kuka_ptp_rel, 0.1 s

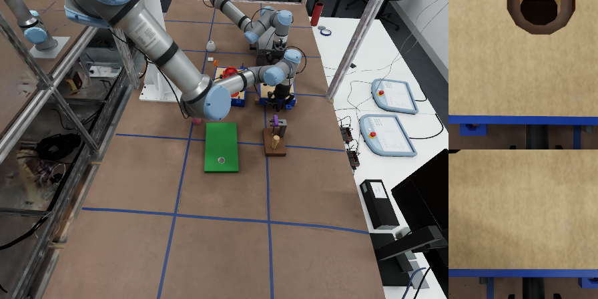R joints 48 -39 60 -80 122 -38, 663 -183 61, 0 0 -100, 100 -1 0, 42. L joints -48 -143 -58 -104 -122 37, 665 176 59, 0 0 -100, -100 1 0, 42. Camera 421 -1147 986, -3 58 -82, 100 6 1

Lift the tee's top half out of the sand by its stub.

R: PTP_REL {A1 0.23, A2 -0.10, A3 0.87, A4 -0.91, A5 0.11, A6 -0.23}
R: GRIP(41.6)
L: PTP_REL {A1 -0.22, A2 0.11, A3 -0.92, A4 0.95, A5 -0.12, A6 0.21}
L: GRIP(41.6)
